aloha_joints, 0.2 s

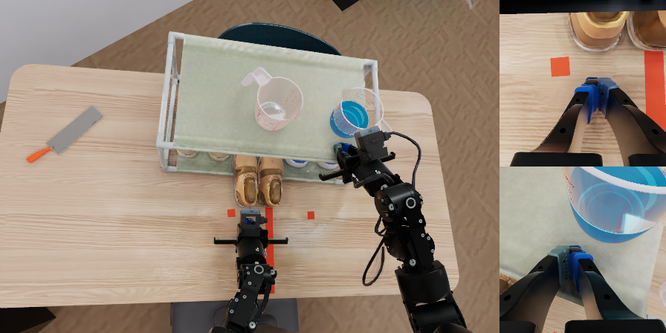R joints 20 26 -18 94 25 -1 -42, 385 -112 200, 73 23 -64, 30 -95 0, 0. L joints 6 -5 31 77 -14 26 17, 248 62 26, 66 -1 -75, -1 -100 0, 0. Camera 155 199 864, 27 -17 -95, -2 -99 17
[0.099, -0.092, 0.534, 1.336, -0.249, 0.451, 0.299, 0.00, 0.350, 0.454, -0.313, 1.643, 0.432, -0.022, -0.732, 0.00]

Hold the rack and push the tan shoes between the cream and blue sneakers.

[0.015, -0.061, 0.514, 1.230, -0.270, 0.423, 0.284, 0.00, 0.341, 0.456, -0.320, 1.629, 0.435, -0.023, -0.752, 0.00]
